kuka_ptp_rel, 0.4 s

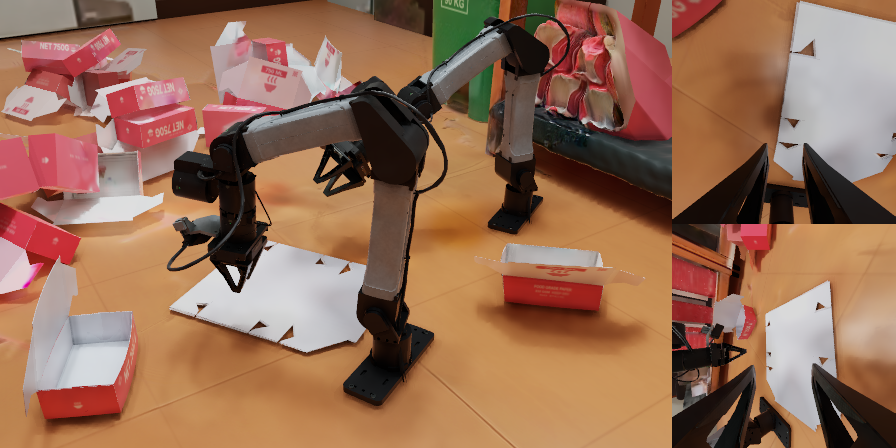R joints 51 93 61 -3 -6 63, 283 70 163, 43 70 -56, 6 -65 -76, 59. L joints 15 86 66 -67 1 -1, 258 371 113, 7 -1 -100, 26 -96 2, 37. Camera -385 1084 736, 47 -74 -48, -85 -53 -1

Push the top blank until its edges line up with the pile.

R: GRIP(59.9)
L: PTP_REL {A1 -12.90, A2 -8.74, A3 9.60, A4 -8.06, A5 -0.71, A6 -6.33}
L: GRIP(75.2)
